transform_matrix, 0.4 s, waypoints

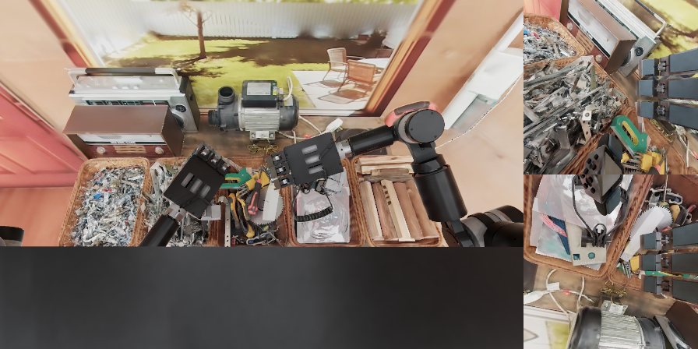R 362 -128 197, 35 -22 -91, -42 -91 6, 59, tips -112 -56 137, -119 -125 137, -95 -145 137, -72 -164 130. L 352 159 187, 28 38 -88, 94 10 33, 53, tips -112 60 135, -114 120 134, -91 141 136, -68 160 128. Base. Head 0 63. Camera 42 0 864, 46 -1 -89, 0 -100 1
right matrix: 0.837 -0.417 0.353 0.362 -0.358 -0.907 -0.223 -0.128 0.413 0.060 -0.909 0.197; gripper: 0.059; thumb: -0.112 -0.056 0.137; index: -0.119 -0.125 0.137; middle: -0.095 -0.145 0.137; ring: -0.072 -0.164 0.130
left matrix: -0.214 0.937 0.276 0.352 0.919 0.097 0.382 0.159 0.331 0.335 -0.882 0.187; gripper: 0.053; thumb: -0.112 0.060 0.135; index: -0.114 0.120 0.134; middle: -0.091 0.141 0.136; ring: -0.068 0.160 0.128
base: 0.000 0.000 0.000
head: 0.000 1.099

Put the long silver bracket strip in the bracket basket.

right matrix: 0.850 -0.384 0.361 0.361 -0.317 -0.920 -0.232 -0.121 0.421 0.083 -0.904 0.176; gripper: 0.061; index: -0.121 -0.127 0.137; middle: -0.097 -0.147 0.137; ring: -0.073 -0.166 0.130
left matrix: -0.211 0.916 0.341 0.352 0.921 0.069 0.384 0.141 0.328 0.395 -0.858 0.168; gripper: 0.055; index: -0.116 0.122 0.135; middle: -0.093 0.143 0.136; ring: -0.069 0.162 0.128
head: 0.000 1.097
